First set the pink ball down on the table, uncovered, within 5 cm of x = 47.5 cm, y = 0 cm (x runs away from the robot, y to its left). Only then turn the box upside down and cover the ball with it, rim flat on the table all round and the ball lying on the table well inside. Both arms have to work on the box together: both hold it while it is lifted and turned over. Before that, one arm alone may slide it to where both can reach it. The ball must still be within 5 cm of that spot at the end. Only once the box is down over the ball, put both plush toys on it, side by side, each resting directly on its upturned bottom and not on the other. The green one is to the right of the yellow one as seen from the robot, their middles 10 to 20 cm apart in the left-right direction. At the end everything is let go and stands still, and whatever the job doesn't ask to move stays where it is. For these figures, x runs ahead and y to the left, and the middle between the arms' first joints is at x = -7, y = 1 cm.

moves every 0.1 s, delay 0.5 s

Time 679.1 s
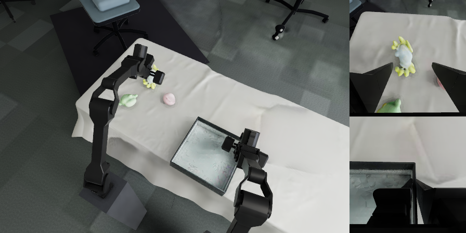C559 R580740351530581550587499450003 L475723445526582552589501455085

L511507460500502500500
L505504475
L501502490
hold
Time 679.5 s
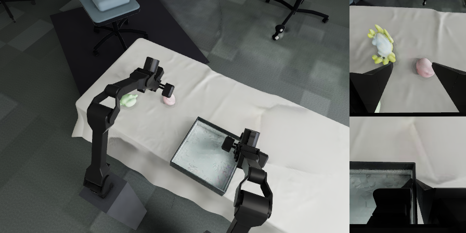C559 R580740351530581550587499450003 L486725426528582550587500451085

hold
hold
hold
hold
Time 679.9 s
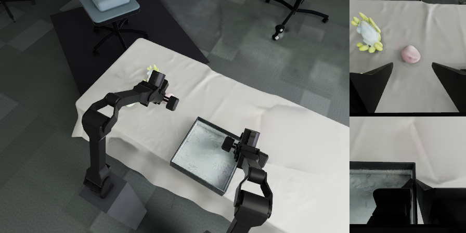C559 R580740351530581550587499450003 L491727413529582550586500449085

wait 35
L503504503498497498500
L504510507497493496500
L505512509497492495500
L505512508497492495500
L505511508498494496500
L505512507498495497500
L504512508499498498500
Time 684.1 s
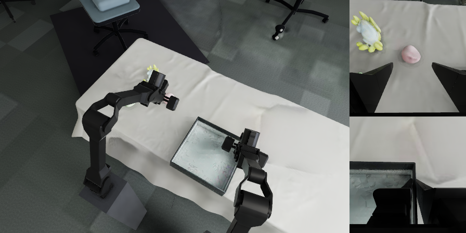C559 R580740351530581550587499450003 L491728414529582550588498452085

L504512508
L505512507
L505511507
L503507505
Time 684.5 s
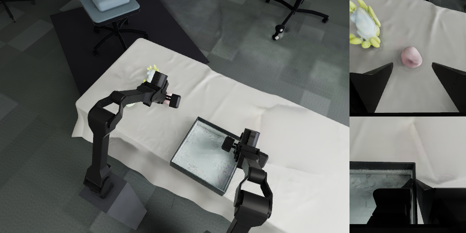C559 R580740351530581550587499450003 L493733417529581550592491462085

L502507505
L504507505
L503507505
L503507504
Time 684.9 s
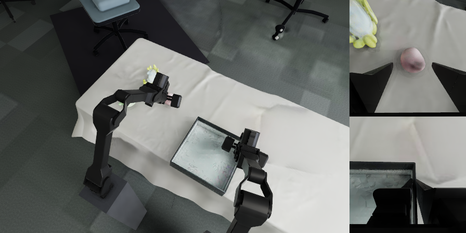C559 R580740351530581550587499450003 L494738420529581550592490463085

L503507504
L503507504
L502506503
L501503502500500500495
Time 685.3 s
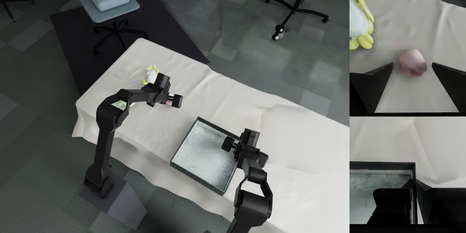C559 R580740351530581550587499450003 L496741422529581550592490463085

L501502500500500500495
L501500500500500500490
L500500501500500500490
L500500500500500500490
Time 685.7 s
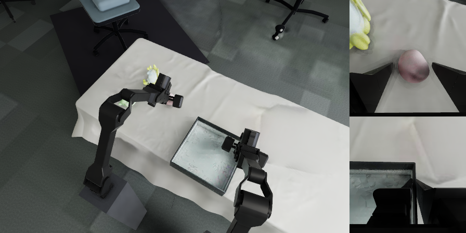C559 R580740351530581550587499450003 L496743423529581550592490463085

L500500500500500500490
L500501500500500500490
L500500500500500500490
L499500500500500500490
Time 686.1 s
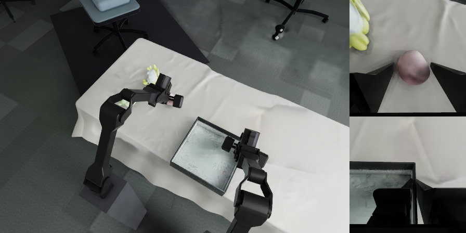C559 R580740351530581550587499450003 L497744424529581551592490463069

L500500500500500500495
L500500500500500500490
L500500500500500500495
L500500500500500500495
